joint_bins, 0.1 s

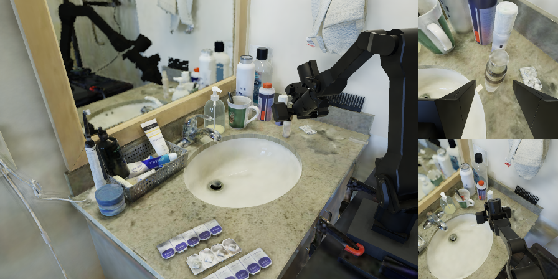R joints -39 110 61 3 0 0, 372 -303 84, 53 -43 -73, -63 -77 0, 55. Camera 37 577 524, 54 -67 -51, -78 -62 -1

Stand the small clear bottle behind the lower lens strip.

128 132 130 130 128 128 164
